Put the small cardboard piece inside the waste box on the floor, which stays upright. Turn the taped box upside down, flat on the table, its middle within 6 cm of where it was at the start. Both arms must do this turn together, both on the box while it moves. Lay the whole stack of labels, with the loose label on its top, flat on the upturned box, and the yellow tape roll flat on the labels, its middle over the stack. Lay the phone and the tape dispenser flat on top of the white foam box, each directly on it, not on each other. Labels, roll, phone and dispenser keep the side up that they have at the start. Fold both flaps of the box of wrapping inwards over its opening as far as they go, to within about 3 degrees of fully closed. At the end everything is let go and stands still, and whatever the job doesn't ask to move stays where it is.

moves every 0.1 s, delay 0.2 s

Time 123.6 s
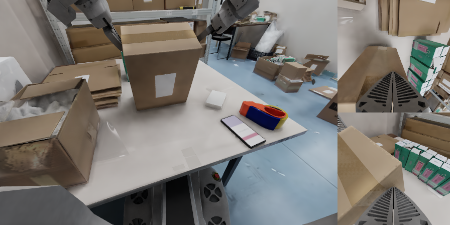C539 R518536405438567540546490588000e610479297 L454535389523583551467457584000e408451267 E500539

R490493495 L507493502
R491493489 L509495495
R493493485 L510496490
R494494482 L510497487
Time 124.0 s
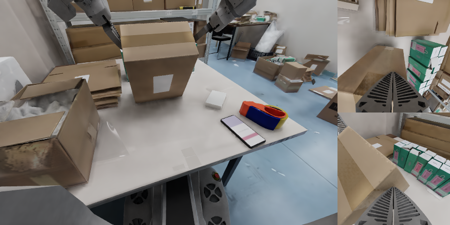C539 R518536407438567540546490588000e609478298 L453534392522583551468457584000e409450269 E500539

R495495481 L510497485
R495496480499499502500 L511497484
R496497480 L511497484
R496497480 L510498484
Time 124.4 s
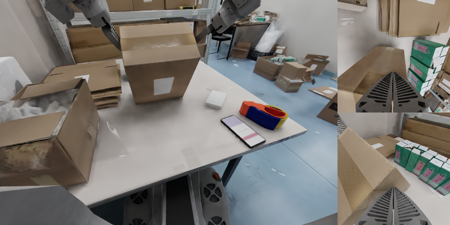C539 R518536403438567540546490588000e611479295 L454534388522583551468457584000e408450266 E500539

R495496485 L509497489
R495496485 L509497489
R496497483 L510497487
R496497480 L510498485500501498500
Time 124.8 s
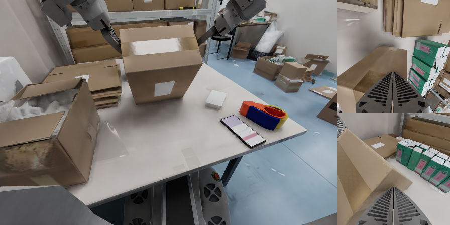C539 R520537397438567540547491588000e615479291 L455535382522583551468457584000e406451262 E500539

R496497480 L510498485
R496496480499499501500 L510497485
R497497480 L510497485
R496496481 L510497486500501498500
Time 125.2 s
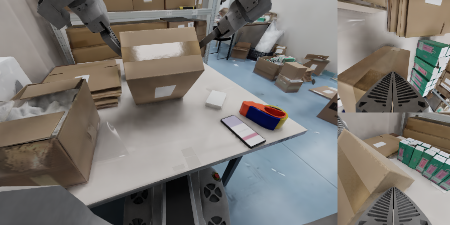C539 R521538392438567540547491588000e618480287 L457536376523583550468458585000e404451258 E500539

R496496481 L509498486
R496497480499498502500 L509498485
R497497480 L510498484
R497496480499499501500 L510497485500501499500
